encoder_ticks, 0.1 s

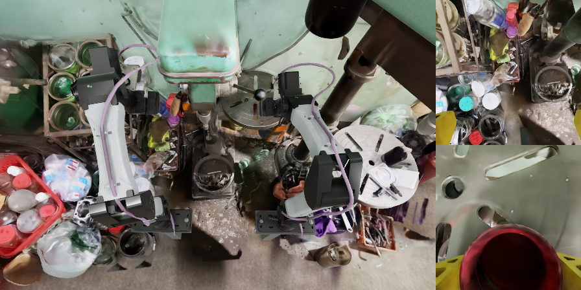R joints 7 86 67 -36 1 1, 385 -180 549, 57 5 -82, 8 -100 0, 64. L joints 13 76 99 -82 6 12, 276 269 704, 51 2 -86, 1 -100 -2, 94. Camera -157 28 1288, 46 0 -89, 1 -100 1
2122,3022,2805,1638,2060,2065,64,2199,2913,3170,1113,2111,2183,94

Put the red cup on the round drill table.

2122,3022,2805,1638,2060,2065,59,2199,2913,3170,1113,2111,2183,94
